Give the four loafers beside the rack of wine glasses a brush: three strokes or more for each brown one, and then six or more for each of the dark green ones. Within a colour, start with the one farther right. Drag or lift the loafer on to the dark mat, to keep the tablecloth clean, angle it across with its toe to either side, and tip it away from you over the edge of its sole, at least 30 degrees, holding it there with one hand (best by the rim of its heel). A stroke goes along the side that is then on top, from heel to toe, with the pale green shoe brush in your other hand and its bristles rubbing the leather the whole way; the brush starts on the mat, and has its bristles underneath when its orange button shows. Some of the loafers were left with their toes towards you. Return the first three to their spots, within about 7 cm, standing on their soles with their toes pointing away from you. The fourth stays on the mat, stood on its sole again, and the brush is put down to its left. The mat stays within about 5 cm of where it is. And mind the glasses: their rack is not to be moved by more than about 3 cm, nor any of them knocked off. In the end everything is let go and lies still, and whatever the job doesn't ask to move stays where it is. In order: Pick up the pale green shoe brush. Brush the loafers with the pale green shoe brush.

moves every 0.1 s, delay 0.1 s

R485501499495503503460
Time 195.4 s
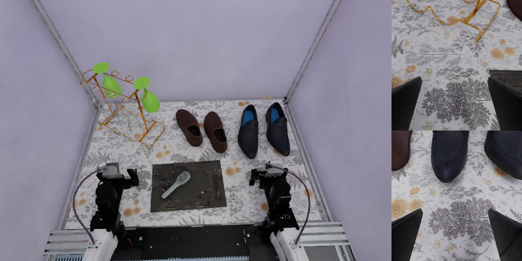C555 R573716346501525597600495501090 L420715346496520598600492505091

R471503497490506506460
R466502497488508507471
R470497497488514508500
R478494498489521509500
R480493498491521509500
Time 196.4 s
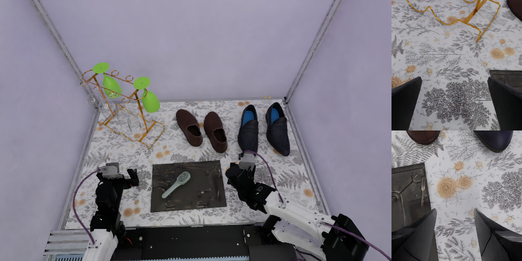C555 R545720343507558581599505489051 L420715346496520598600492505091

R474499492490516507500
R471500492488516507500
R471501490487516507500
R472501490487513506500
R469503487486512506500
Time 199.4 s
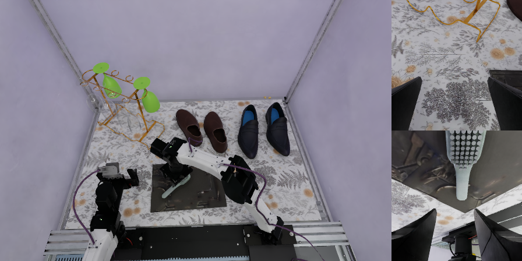C555 R472725335496600502569504427051 L420715346496520598600492505091

R504513489498500496500
R504511490498500496500
R503508490498500497500
R504506490498500497500
R504506490498500496500
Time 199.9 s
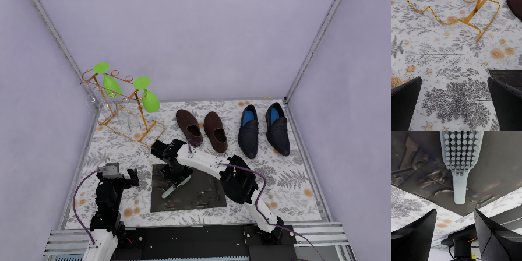C555 R472727335496600502569504427051 L420715346496520598600492505091

R505505490498500496500
R504504490498500496500
R504504491498500496500
R505504493498500497500
R506504496498501497500
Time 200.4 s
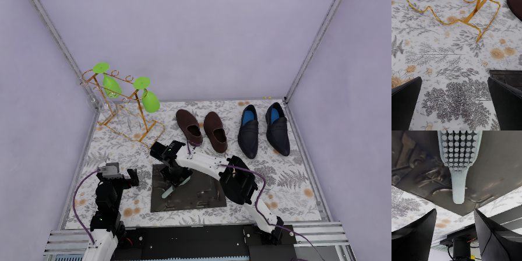C555 R472727333497600502569503428051 L420715346496520598600492505091

R506502498
R504500499
R502500500
hold
hold
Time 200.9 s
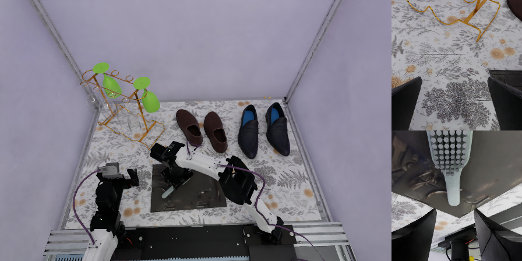C555 R473728332499600500569501427051 L420715346496520598600492505091

hold
R499504506503500501500
R497508510505501501500
R497518510505501501500
R495524511505501502500
R495532510504500502500
R494537510504500502500
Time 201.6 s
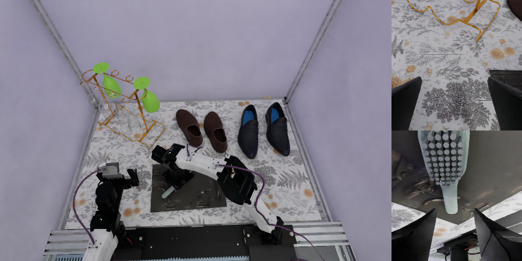C555 R474734332501600500568499427051 L420715346496520598600492505091

R493530511505500503500
R492521511505500504500
R491509511505500504500
R492505510505500503500
R492505510505500503460
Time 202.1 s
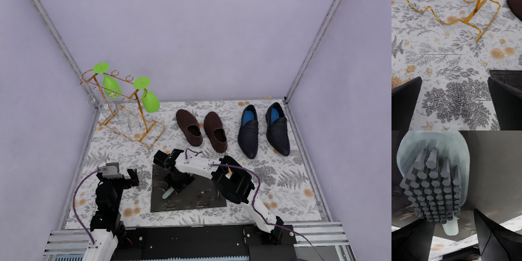C555 R475742332502600500568498427051 L420715346496520598600492505091

R492505510505500503460
R494505508504500503461
R495505508504500502469
R495505508504500502469
R495504508504500502469
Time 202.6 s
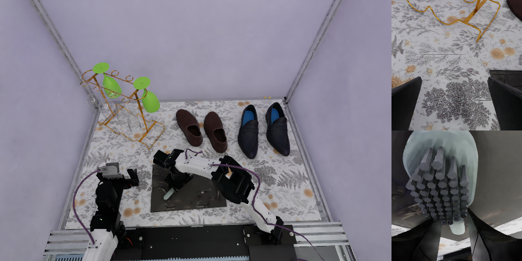C555 R474742332501600501568500427032 L420715346496520598600492505091

R495504508504500502490
R495504508504500502490
R495491508505499503490
R496478508506498503490
R496467508507497503490
R497459508507496504490
R496453509508496504490
R498452507511490507490
R501452505515484509490
R503454503519479510490
R502458503521476511490
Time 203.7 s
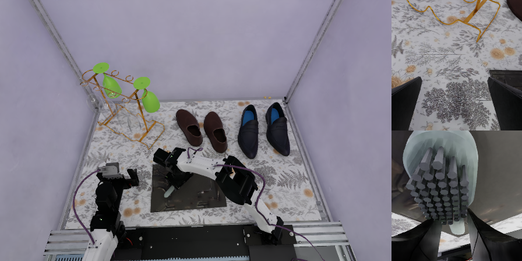C555 R475737334499600508572506431032 L420715346496520598600492505091

R496463505522475512490
R494466506521476512490
R492468508519480511490
R491467508519480511490
R491466508520480512490
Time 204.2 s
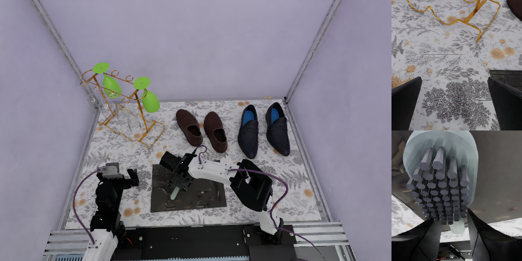C555 R479733333488597523586522454032 L420715346496520598600492505091

R491466506518481511490
R489467507515486510490
R486468509512490509490
R487472507509493508490
R490474505507495506490
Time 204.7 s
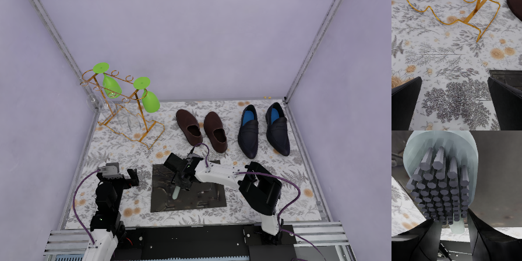C555 R479731334479593530590531468032 L420715346496520598600492505091

R491475504507496506490
R491474504506496506490
R492476504506497506490
R494482503504498504490
R496491502503499502490
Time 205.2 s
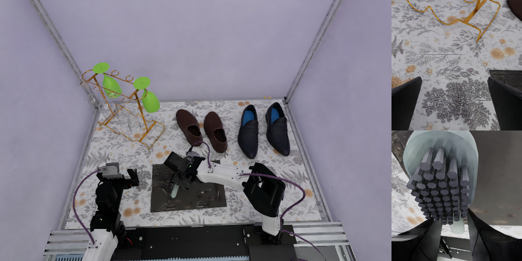C555 R478724334473590534589537472032 L420715346496520598600492505091

R498499501
R498501501
R498501501
R498501501
R498501501
R499501501
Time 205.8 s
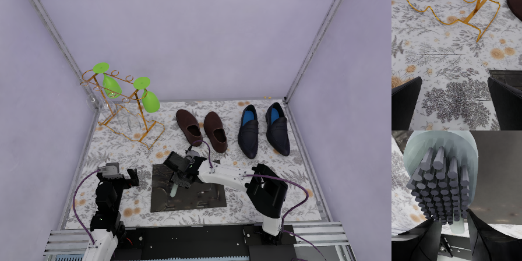C555 R477724335473590535589537474032 L420715346496520598600492505091

R499502501
R500503500
R500503500
R501504500
R501504500
R503501499504494501490
R505498499509488503490
R507495499513483505490
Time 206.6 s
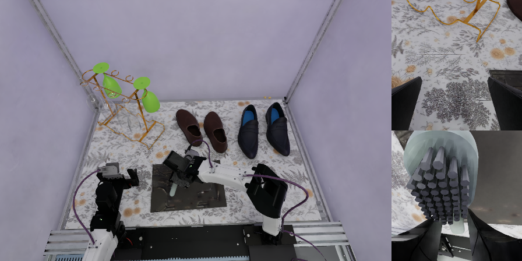C555 R477724335471589536589539477032 L420715346496520598600492505091

R509488498517479507490
R504476501519478511490
R501472504521476513490
R500473504521476513490 L511494498502508499478
R500477504520475512490 L521489495503515498478
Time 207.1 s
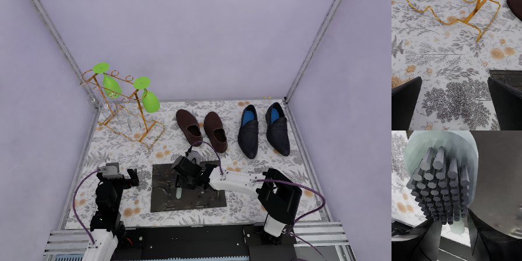C555 R481723333458581542589545503032 L420715346497520598600492505088

R501478503520475512490 L530483493505522497484
R501477504520475513490 L535479492506526497500
R501475503520475513490 L537477492507528498500
R500473502521475514490 L540476491506530498500
R499473502522474514490 L541471491508530498500
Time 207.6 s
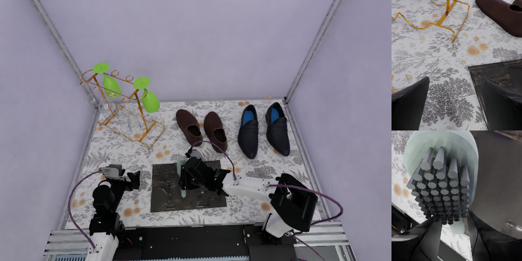C555 R483720333438567542579549538032 L431712344523515596597487479069

R500473501522474514490 L541466491510531498500
R500473500522473514490 L541464491511531498500
R500472500522473514490 L540461491513530497500
R500472498523473514490 L539459491514530497500
R501472497523472514490 L539457491515530497500
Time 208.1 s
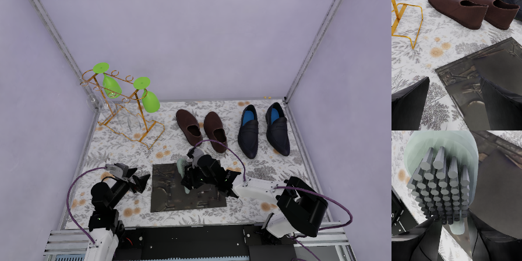C555 R485716335422552536560546565032 L444707341554510583584484448069

R501472495523472514490 L539456490515530496500
R502472494524472515490 L539455489516530496500
R502472493524471515490 L540456488516530495500
R503472491524471515490 L539456487516530495500
R503472491524471514490 L538456487515529495500
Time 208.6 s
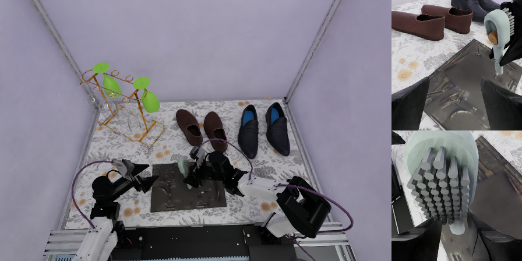C555 R487712336409536522535536586032 L457700339579501561561485422069

R504475489524471514490 L536456487516529495500
R504482488518477510490 L525463490514521496500
R505487488516478509490 L522465490513519496500
R505492488514479508490 L520469490512517496500
R506493489514480507490 L521471491510518496500
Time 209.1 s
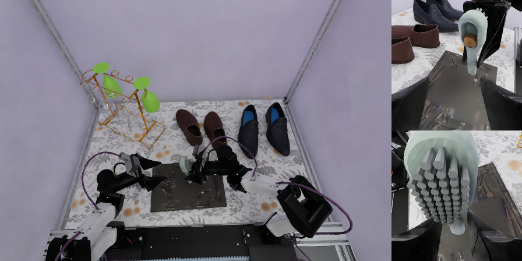C555 R487705335403522506511520597032 L468692336592493538537491408069

R506495491511485506490 L515477494508513497500
R505493490510486506490 L512479495508511498500
R504492491509487506490 L510479495508509498500
R505494493508488505490 L511481495506510498500
R505495494507488505490 L510484496504509498500
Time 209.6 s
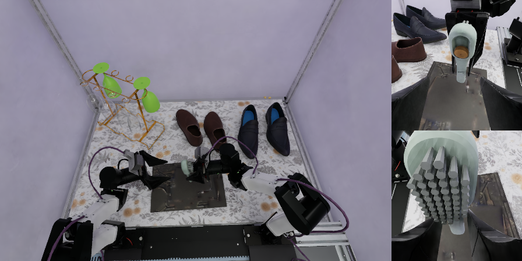C555 R489704334402518497499511599032 L473688334597489523522496403069

R505494494507489505490 L510486497504508498500
R504493495507489505490 L510485497504508498500
R504491495508489505490 L509485497504507498500
R503492496507491504490 L506487498504505499500
R503493496505492504490 L504489499503503499500
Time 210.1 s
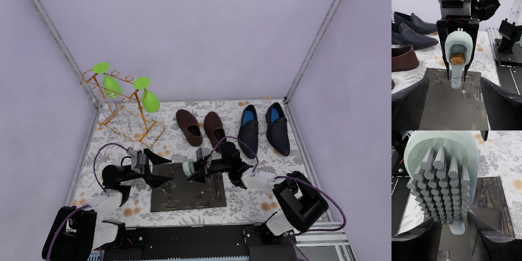C555 R489704334402516491492506599032 L476686333598488515514497401069

R503495495503494503490 L502491500
R503496496502495503490 L502492501
R503496496502495502490 L502493501
R503497497501496502490 L502493501
R502498497501497501490 L501494501
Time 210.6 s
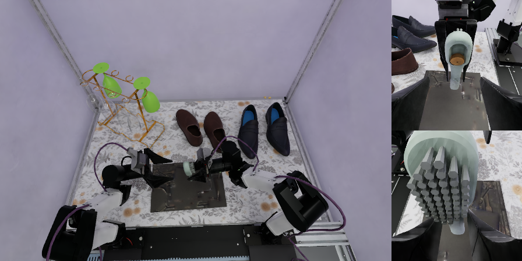C555 R490702333402514487487502599032 L477684333598487512512500401069

R501499498 L500497501
hold
hold
hold
hold
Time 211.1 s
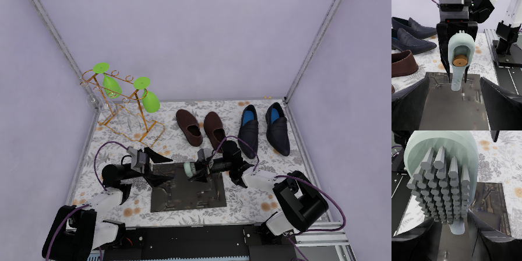C555 R490702333402513485485502599032 L477684333598487512512499401069

L512497501
L522495501
L525495502501500500500
L521496506501496499500
L516498510501494500500
L514499511500494500500
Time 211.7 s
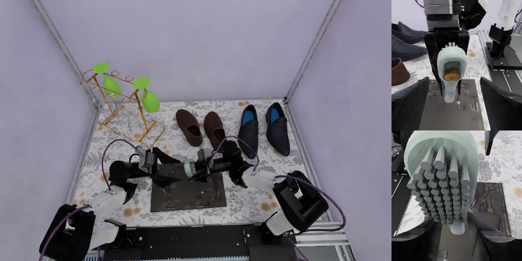C555 R490702333402513485485502599032 L485682331599487506506500400069

L513498511501494500500
L510500510501495500500
L507502510500495500500
L507503509500495500500
L508502509500495500500
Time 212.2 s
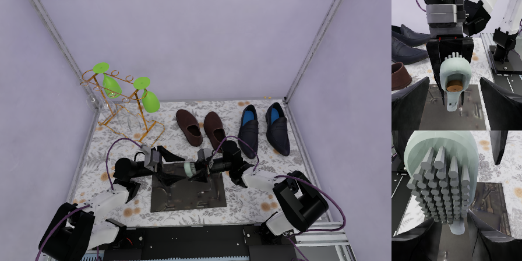C555 R490702333402513485485502599032 L489681332599486508508500400069

L509501508500496500500
L507500508501496500500
L504502508500496501500
L501502507501496501500
L500502507501496501500
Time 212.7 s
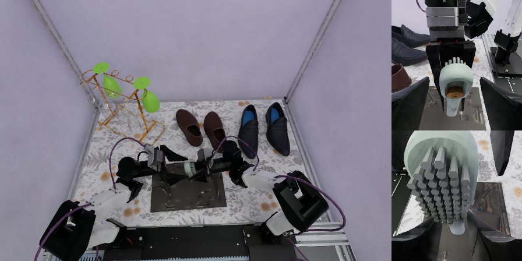C555 R490702333402513486486502599032 L492681333599486509509499400069

L500501506501496500500
L500501505501497500500
L500500504
L500500502
hold
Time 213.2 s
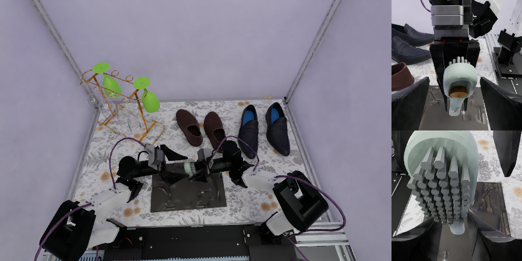C555 R490702333402513486486502599032 L492681334598486511511500401069

hold
hold
hold
L500499499500500500460
L500499499500500500460
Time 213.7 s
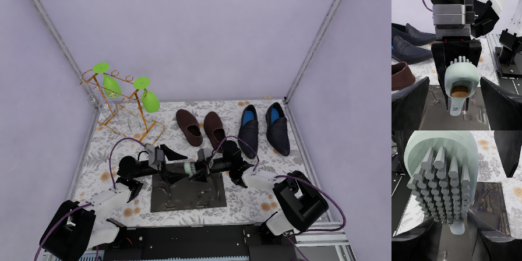C555 R490702333402513486486502599032 L492681334598487511511500401058

L500499500500500500460
R498499496 L498499502500499500460
R498499496499498501519 L498499502500499500460
R499499496499498501519 L499499502500499500460
R499499496499498501518 L499499502
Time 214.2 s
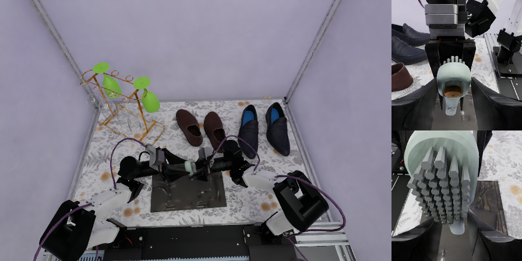C555 R491702334402513487488502599048 L492682334599487511511499401043

R499500497 L499498501
R499500498 L499497501
R499500498 L499497500
R499502499 L500497500
R514500500 L500497499
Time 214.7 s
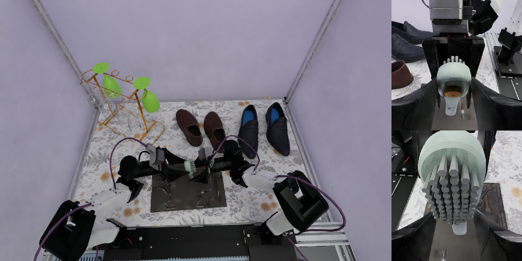C555 R491701334402512486486501599049 L492682334599488511511499401043

R526499502 L500497499
R534499503 L500497499
R536498502 L500498499
R531500498
R526503495
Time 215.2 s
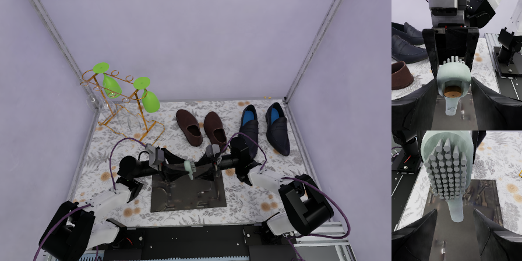C555 R499699336401511487487501599049 L492681334599487511511499401043

R523505495
R520505495
R518504496
R516503496500500498500
R516502497
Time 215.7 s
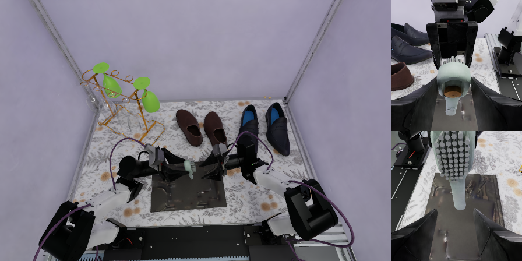C555 R504699335402511485485502599049 L492681334598487511511500401043

R516500498
R513499499
R510497500
R507497499
R505496499
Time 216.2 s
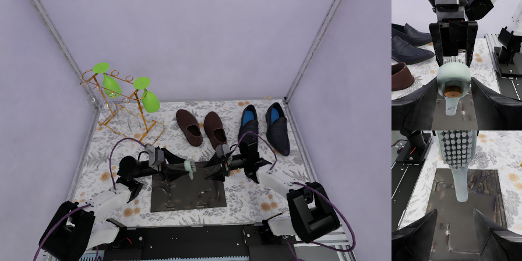C555 R507700335402513485485503599049 L492681334598487511511500401043

R505496500
R505495500
R504496501
R503497500
R501500500
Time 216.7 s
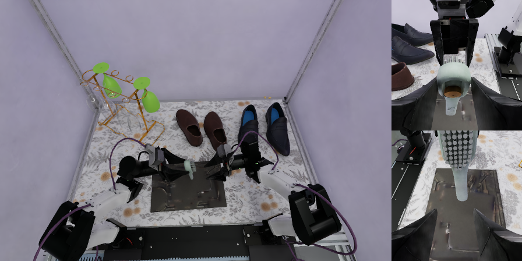C555 R508699335402513486486501599049 L492681334598487511511500401043

hold
hold
hold
hold
R504502511498508496481 L490505500495495504490
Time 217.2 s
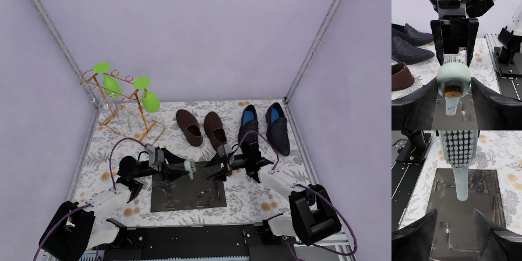C555 R508699335402513486486502599049 L492681334598487511511500401043

R508504522496515493481 L479509500490490507490
R511506532494522489486 L469514500485485511490
R513508538493526487500 L464523501480483513490
R514510539491528486500 L464537502474482516490
R516512540491529486500 L464546503469482517490
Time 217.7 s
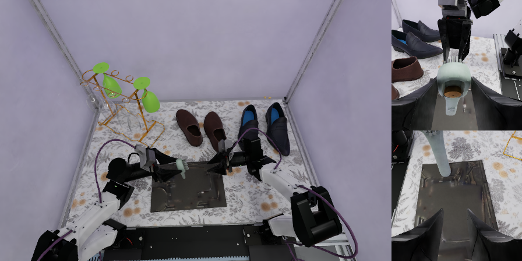C555 R511700344402522503504505600031 L482677333596493527527497404043

R517512541490530485500 L464546502468482518490
R518512541491531485500 L464540500470482517490
R518512542491531485500 L463534497473483516490
R519514541490532485500 L463534495473483516490
R520516541490532485500 L462534493473483515490
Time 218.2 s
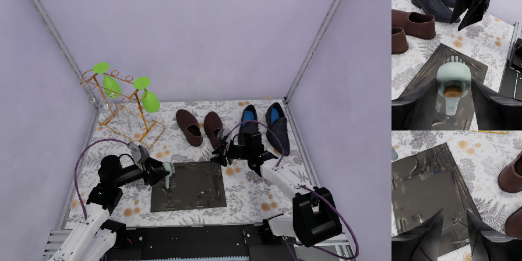C555 R515701356411536528533507594031 L470685335587516547549479415043

R519518541489532485500 L463532492473484515490
R518520539489531486500 L462531490474484514490
R517519538489531486500 L463529489475485514490
R518518537490531486500 L463529489475485513490
R518516537491531486500 L464528488475485513490
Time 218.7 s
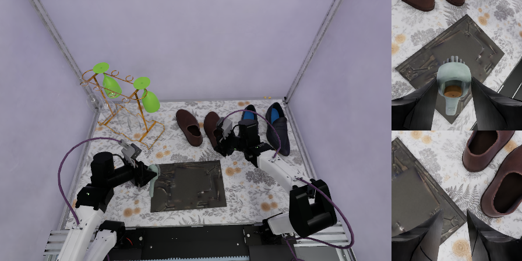C555 R522704372434554551565507576031 L454692335568544559573470439043

R518516537492531485500 L464527488475484512490
R519516536492531485500 L464525487476484512490
R519516535492531485500 L464523487476484512490
R520515534492532485500 L464523488476484512490
R521515533493532485500 L464522488477484511490
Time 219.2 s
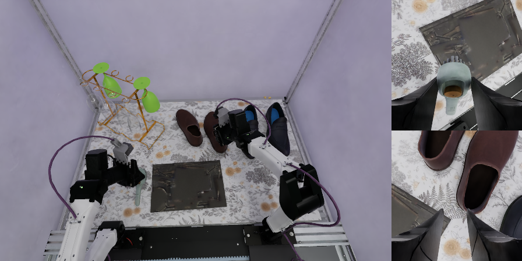C555 R526706384458567562583501555031 L441698334548565559587470462043

R521515531493531485500 L465521487477485511490
R517514521495524489500 L475516487482489507490
R516514517495522489500 L479514488484491506490
R515514514496521490500 L482513488486491505490
R512512517497520490500 L482511490486491505490
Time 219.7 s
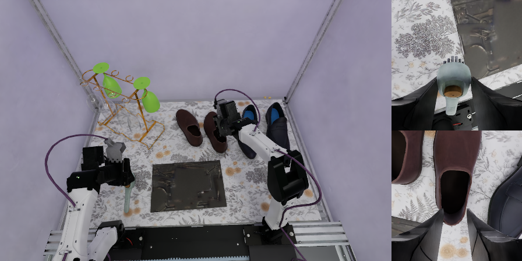C555 R531709395486576564595492530031 L429704332528581551596477485043

R510513514498517491500 L485510491487492504490
R508516507498513493500 L491507492490495502490
R506516502499509495500 L497505492492497500490
R504515501500507496500 L500504492494498498490
R503515502501506497500 L502503493495499497490
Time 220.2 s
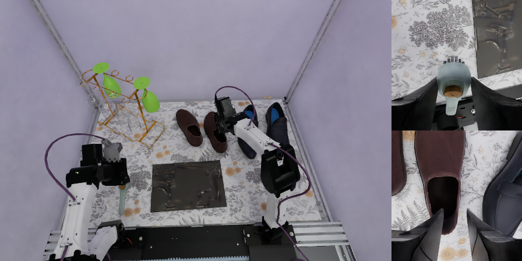C555 R533711398497578563597487521031 L425705331520586547598482492043

R503518502501505497500 L502503493495499497490
R503521502501505497500 L503503493495499497490
R503519503501505497500 L503503494496500497490
R502515505502505497500 L504502496497500497490
R502512505503505497500 L503500498
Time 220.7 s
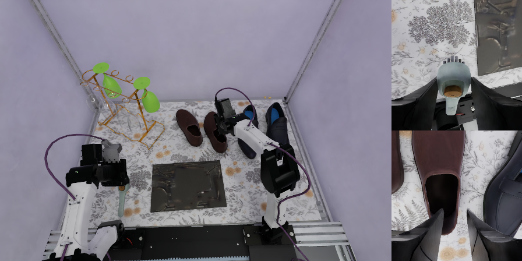C555 R534714397497579562597487521031 L424706330520587544598481493043

R502511505503505497500 L504500499
R502511505502505497500 L503499500
R502511505502505497500 L502499501
R501510504502504498500
R500508502501503498500
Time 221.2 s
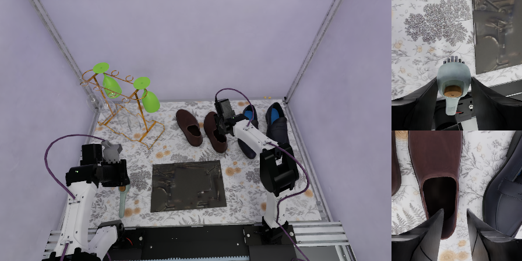C555 R535716399501578563597485517031 L425706330522587543597479493043

R499503500
R499498501
R499497501
R500498500
R500498500
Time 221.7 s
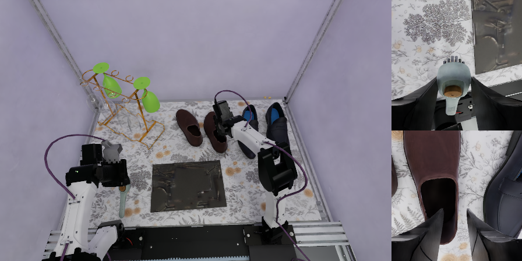C555 R534717399503577563597484516031 L425706330522587544597479493043

hold
hold
R500498500
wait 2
R502513502501499501500
R504528504
R505534504
R507542504
R507545505
